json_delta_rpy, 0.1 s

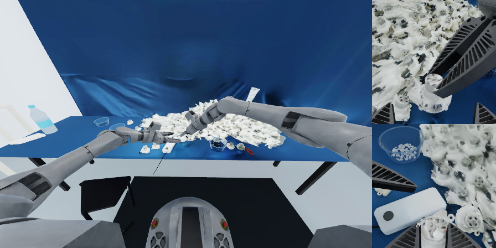R 505 55 129, 43 52 -74, 77 -64 0, 30. L 480 108 123, 52 -74 -42, -82 -58 0, 94. Base. Camera -120 23 589, 86 1 -51, 2 -100 0

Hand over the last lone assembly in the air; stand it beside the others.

{"right": {"grip": 0.00}, "left": {"position": {"x": 2.8, "y": -3.6, "z": -6.2}, "rotation": {"roll": 0.3, "pitch": 0.0, "yaw": -0.1}, "grip": 0.79}}
